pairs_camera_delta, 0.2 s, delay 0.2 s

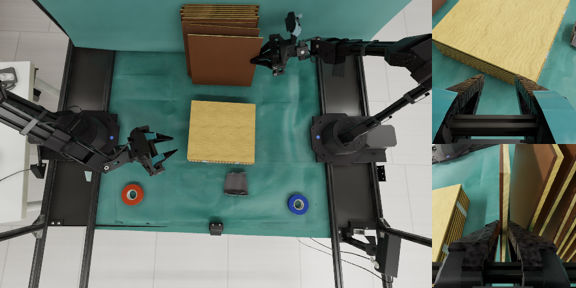R 132 -300 728, -96 9 27, 4 -90 43, 7. L -144 3 680, 78 -25 57, 38 91 -14, 37. Camera 794, 2 -17 -98

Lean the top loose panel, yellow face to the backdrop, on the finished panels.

R: position x=+0 y=-9 z=+6 rotation rx=+1.3 ry=+0.5 rz=+0.5 grip=-7 | L: rotation rx=-0.1 ry=-0.1 rz=+0.0 grip=+1
